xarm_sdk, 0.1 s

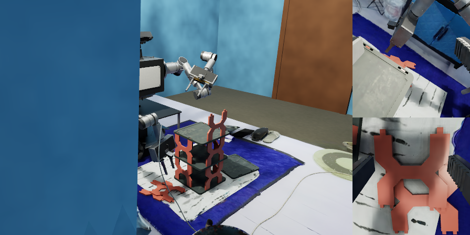R 548 -201 183, 18 18 -97, 20 -97 -14, 56. L 460 56 556, 19 -81 -55, -84 -43 33, 69. Camera 1500 -998 938, -70 62 -34, 66 75 0
right.set_servo_cartesian([548.2, -200.5, 182.5, -171.9, -12.2, 10.1])
right.set_gripper_position(515)
left.set_servo_cartesian([459.6, 55.9, 555.9, 148.6, -50.1, -38.1])
left.set_gripper_position(642)

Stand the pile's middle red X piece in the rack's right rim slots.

right.set_gripper_position(522)
left.set_servo_cartesian([418.7, 62.4, 585.6, 147.7, -56.7, -46.8])
left.set_gripper_position(643)
